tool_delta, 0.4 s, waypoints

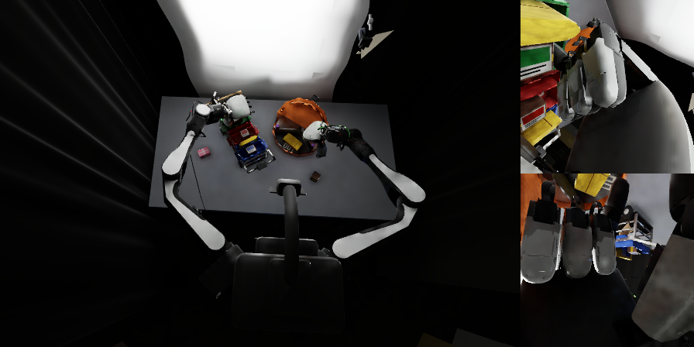R 256 1072 462, -19 88 -43, 54 -27 -79, 41, tips 30 109 76, 33 42 82, 25 75 10, 40 75 -2, 55 74 -17. L -90 1074 621, 20 94 -27, 87 -4 49, 41, tips 34 -107 71, 35 -40 73, 16 -73 11, 30 -72 -4, 44 -72 -18. Camera 1192, 1 95 31, 100 -2 0

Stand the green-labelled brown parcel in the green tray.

R500500500500500500507t500499500i500501500r500500500 L499500503501499500482i500500500
